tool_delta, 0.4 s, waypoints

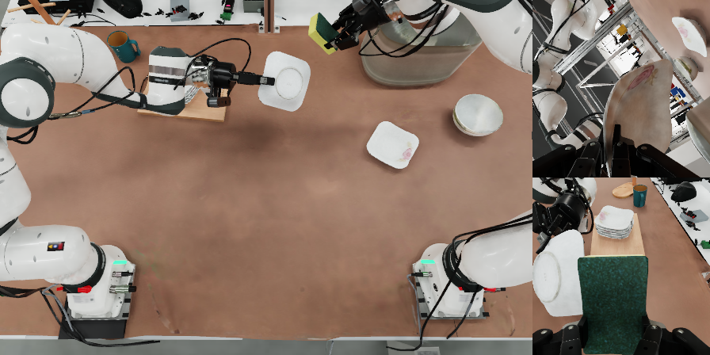R 172 703 696, -69 71 12, 17 0 99, 54. L 5 747 581, 97 -9 -23, 21 78 58, 10. Camera 1032, -1 93 36, 100 1 0

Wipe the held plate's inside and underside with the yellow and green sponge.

R344459548501445499459 L490500395459562579490
